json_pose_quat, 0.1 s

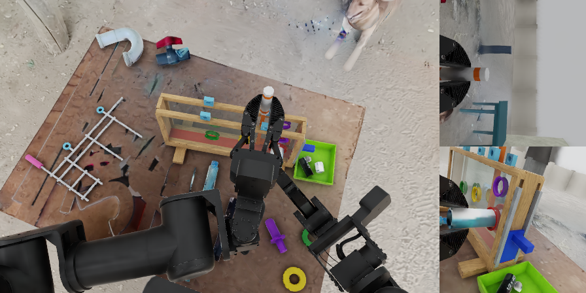R 437 -13 94, 58 73 -35, 6 -47 -88, 28. L 497 53 254, 98 18 0, 18 -98 1, 18. Camera 151 5 845, 37 15 -92, 37 -93 0
{"right": {"position": [0.437, -0.013, 0.094], "rotation": [0.499, -0.811, 0.135, -0.276], "gripper": 0.028}, "left": {"position": [0.497, 0.053, 0.254], "rotation": [0.059, -0.705, -0.068, -0.703], "gripper": 0.018}}

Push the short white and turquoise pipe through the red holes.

{"right": {"position": [0.434, -0.014, 0.091], "rotation": [0.502, -0.808, 0.128, -0.281], "gripper": 0.000}, "left": {"gripper": 0.000}}
